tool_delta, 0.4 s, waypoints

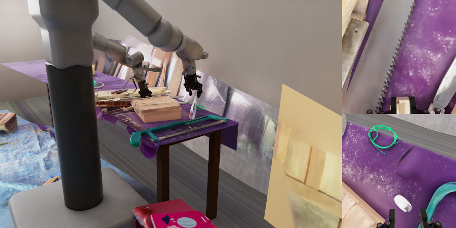R 113 369 1387, 19 88 44, 84 8 -54, 35. L -135 480 1641, 23 96 17, 72 -5 -69, 19. Camera 500, 0 32 95, 100 0 0

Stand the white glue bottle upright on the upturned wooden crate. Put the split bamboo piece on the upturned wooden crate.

R493501539500499500501 L501498500500500500481
